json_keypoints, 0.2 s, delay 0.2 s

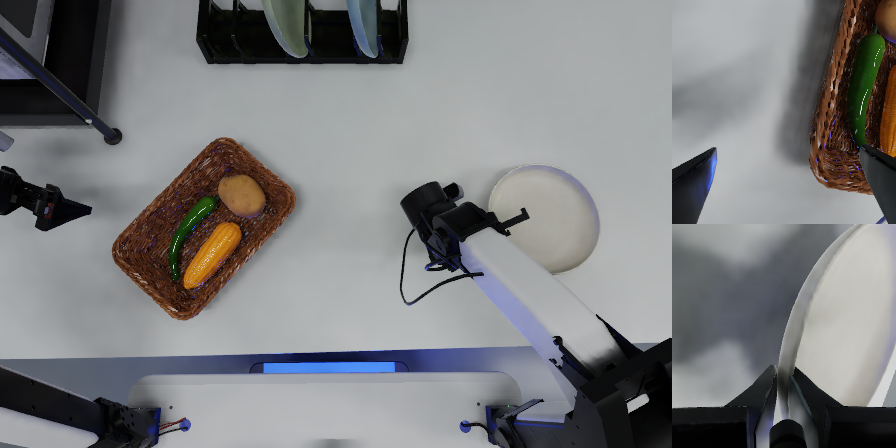R 305 -285 62, 23 -62 -75, 26 -70 66, 5. L 344 390 132, 10 -47 -88, -37 -84 40, 89. Camera 154 -20 767, 24 0 -97, -1 -100 0
{"right": {"points": [277.3, -210.1, 151.6, 302.0, -276.0, 53.6, 308.6, -293.7, 70.4]}, "left": {"points": [332.3, 446.2, 237.2, 324.4, 344.7, 153.7, 364.5, 435.6, 109.9]}}

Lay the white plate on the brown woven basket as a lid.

{"right": {"points": [274.4, -209.4, 173.8, 299.6, -283.8, 82.5, 304.5, -296.9, 96.7]}, "left": {"points": [332.5, 446.1, 237.3, 324.4, 344.3, 153.9, 364.8, 435.9, 109.9]}}
